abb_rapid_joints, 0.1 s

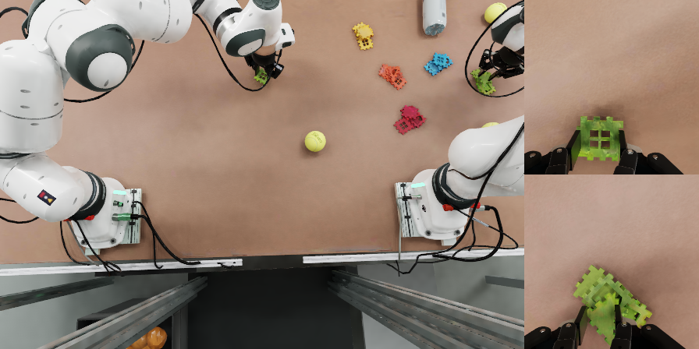R joints -19 15 -11 -144 9 157 -7, 394 -765 39, -1 1 -100, -50 -86 0, 33. L joints -38 44 -16 -95 17 136 -31, 421 4 30, -1 1 -100, -50 -86 -1, 44. Camera -168 23 1052, 22 -1 -97, -3 -100 0
T_ROB_R: MoveAbsJ [-18.9,14.9,-11.0,-143.9,9.2,157.3,-7.2], vmax, fine, tool0;
T_ROB_R: g_MoveTo 33.2;
T_ROB_L: MoveAbsJ [-37.7,44.3,-15.7,-95.4,17.0,136.1,-31.5], vmax, fine, tool0;
T_ROB_L: g_MoveTo 43.8;

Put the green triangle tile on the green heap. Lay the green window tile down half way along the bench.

T_ROB_R: MoveAbsJ [-19.7,17.7,-10.0,-142.2,10.1,159.1,-9.2], vmax, fine, tool0;
T_ROB_R: g_MoveTo 0.4;
T_ROB_L: MoveAbsJ [-38.3,46.6,-15.3,-93.9,17.6,137.9,-31.7], vmax, fine, tool0;
T_ROB_L: g_MoveTo 3.7;
